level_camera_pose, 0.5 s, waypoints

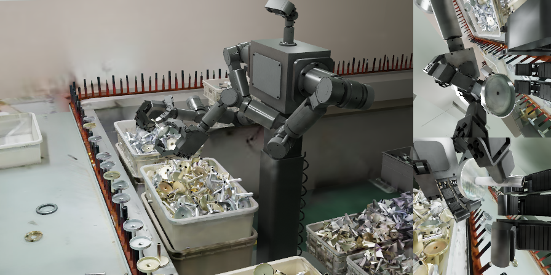R -200 610 1808, 21 36 -91, 98 -11 18, 0, tips -62 -89 111, -61 -97 121, -32 -96 100, -6 -90 64. L -159 634 1791, -72 -40 56, -34 92 21, 66, tips -58 74 134, -70 148 128, -48 173 130, -11 105 32. Camera 986, 0 34 94, 100 0 0
R450653702521536409598489518000t500500500i500500500m500500500r500500500 L460659698428460556466592521066t500500500i500500500m500500500r500500500

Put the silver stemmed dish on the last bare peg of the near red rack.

R450652702521536409598489518000 L460658698427460556466592521046t500504497i500499500m509479497
